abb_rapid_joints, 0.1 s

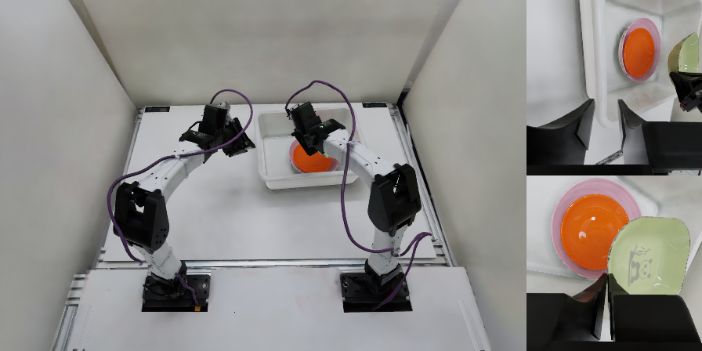R joints 30 108 93 -42 23 -10, 427 -143 163, 63 -10 -77, 39 -82 42, 3. L joints -21 97 79 -25 12 -43, 405 83 193, 59 -46 -66, 6 -79 61, 28. Camera -178 31 967, 52 0 -85, -1 -100 -1
T_ROB_R: MoveAbsJ [29.6,108.2,92.6,-41.7,23.0,-10.0], vmax, fine, tool0;
T_ROB_R: g_MoveTo 2.6;
T_ROB_L: MoveAbsJ [-21.5,97.2,78.9,-25.2,12.3,-42.9], vmax, fine, tool0;
T_ROB_L: g_MoveTo 28.5;

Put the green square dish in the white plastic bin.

T_ROB_R: MoveAbsJ [31.4,113.8,94.7,-38.1,24.6,-5.8], vmax, fine, tool0;
T_ROB_R: g_MoveTo 0.0;
T_ROB_L: g_MoveTo 27.8;
